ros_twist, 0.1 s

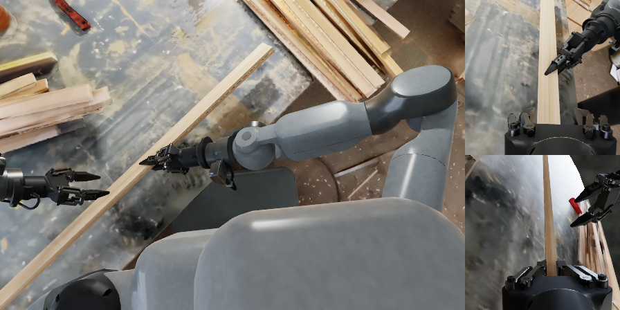R 257 226 64, 2 91 -41, 45 36 82, 16. L 211 323 116, -1 -74 -68, -66 -51 56, 66. Camera 119 12 973, 15 -2 -99, -11 -99 0

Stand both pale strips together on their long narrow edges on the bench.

right_twist: {linear: {x: -0.015, y: -0.012, z: -0.001}, angular: {x: -0.37, y: 0.49, z: 0.01}}
right_gripper: {position: 0.000}
left_twist: {linear: {x: -0.177, y: 0.165, z: 0.144}, angular: {x: 0.36, y: -0.74, z: 0.11}}
left_gripper: {position: 0.066}
